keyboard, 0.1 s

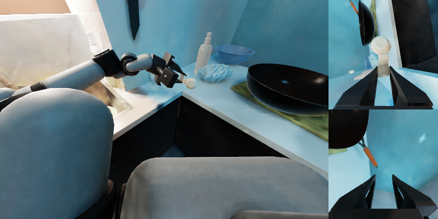R 596 75 157, 86 13 50, 4 -98 19, 41. L 68 187 354, 86 48 17, -45 87 -21, 27. Base. Camera 311, 0 72 70, 100 0 0

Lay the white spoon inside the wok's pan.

L> d16 r1 s1 j1 x14
